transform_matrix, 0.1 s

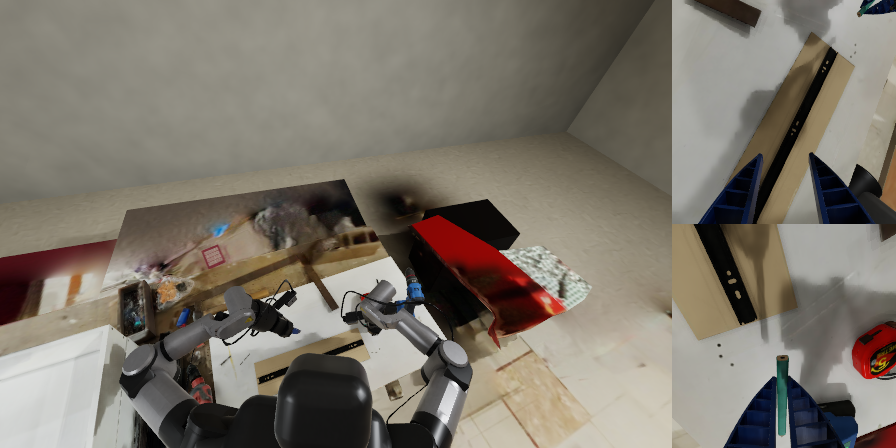R 457 -177 113, 14 -2 -99, 98 17 13, 8. L 373 118 203, 18 -51 -84, -53 -77 35, 38. Camera -51 -37 1229, 69 3 -73, 8 -100 3
right matrix: -0.165 0.976 0.140 0.457 0.985 0.170 -0.024 -0.177 -0.047 0.134 -0.990 0.113; gripper: 0.008
left matrix: 0.828 -0.531 0.181 0.373 -0.385 -0.772 -0.506 0.118 0.409 0.349 -0.843 0.203; gripper: 0.038

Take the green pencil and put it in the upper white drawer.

right matrix: -0.165 0.976 0.141 0.457 0.985 0.170 -0.025 -0.177 -0.048 0.135 -0.990 0.113; gripper: 0.000
left matrix: 0.894 -0.397 0.206 0.389 -0.229 -0.802 -0.552 0.140 0.384 0.446 -0.808 0.244
